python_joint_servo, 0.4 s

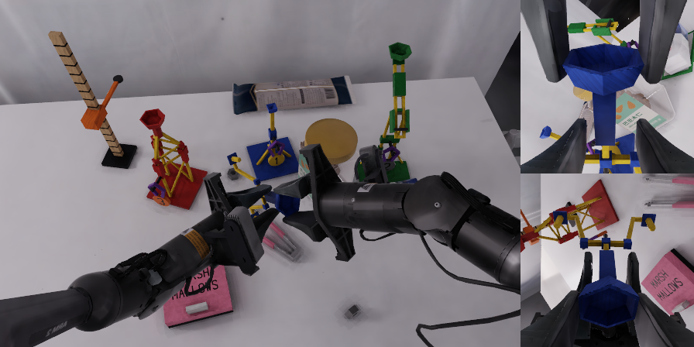R joints 35 81 -53 55 28 43, 299 -27 211, 44 68 -59, -60 -27 -75, 38. L joints -38 94 -34 20 -45 36, 324 5 175, 64 -73 -22, -58 -28 -77, 31. Camera 3 5 707, 58 1 -82, -4 -100 -4
right.servo_j([0.606, 1.408, -0.921, 0.957, 0.496, 0.742])
right.gripper.move(0.038)
left.servo_j([-0.672, 1.640, -0.600, 0.344, -0.787, 0.620])
left.gripper.move(0.031)

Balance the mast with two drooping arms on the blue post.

right.servo_j([0.609, 1.412, -0.927, 0.952, 0.511, 0.744])
right.gripper.move(0.036)
left.servo_j([-0.674, 1.643, -0.615, 0.339, -0.788, 0.626])
left.gripper.move(0.030)
